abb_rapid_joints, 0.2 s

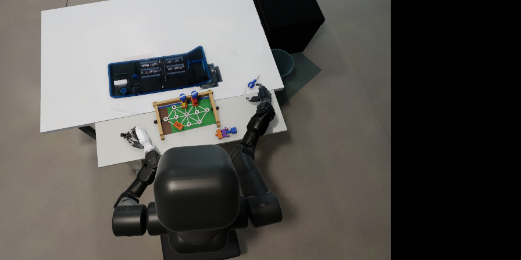R joints -41 -4 -46 20 -80 13 45, 572 -334 50, 55 55 -63, 76 -64 10, 81, tips -34 71 169, -36 166 177, -33 94 115, -52 95 113, -70 99 108. L joints -9 20 -34 -5 155 5 -58, 396 321 22, 24 91 -33, 97 -21 12, 16, tips 3 92 163, 5 134 174, 14 99 112, 32 102 111, 50 107 111. Camera 25 -5 1151, 31 -2 -95, -8 -100 -1
T_ROB_R: MoveAbsJ [-41.3,-3.5,-45.6,20.1,-80.2,12.8,45.0], vmax, fine, tool0;
T_ROB_R: g_MoveTo 81.5;
T_ROB_R: Set_thumb [-33.8,70.8,169.3];
T_ROB_R: Set_index [-35.5,165.6,176.9];
T_ROB_R: Set_middle [-33.1,93.6,115.2];
T_ROB_R: Set_ring [-52.0,94.9,112.8];
T_ROB_R: Set_little [-70.2,98.6,108.4];
T_ROB_L: MoveAbsJ [-8.6,19.6,-33.5,-5.0,155.0,5.3,-58.4], vmax, fine, tool0;
T_ROB_L: g_MoveTo 15.6;
T_ROB_L: Set_thumb [3.5,92.3,163.2];
T_ROB_L: Set_index [5.3,133.8,174.2];
T_ROB_L: Set_middle [13.6,99.3,111.5];
T_ROB_L: Set_ring [32.1,102.3,110.8];
T_ROB_L: Set_little [49.5,107.1,110.5];

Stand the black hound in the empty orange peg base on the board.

T_ROB_R: g_MoveTo 85.9;
T_ROB_R: Set_thumb [-33.8,71.0,169.3];
T_ROB_R: Set_index [-35.6,164.8,177.1];
T_ROB_L: MoveAbsJ [-9.0,19.8,-33.5,-4.8,154.5,4.8,-58.5], vmax, fine, tool0;
T_ROB_L: g_MoveTo 0.0;
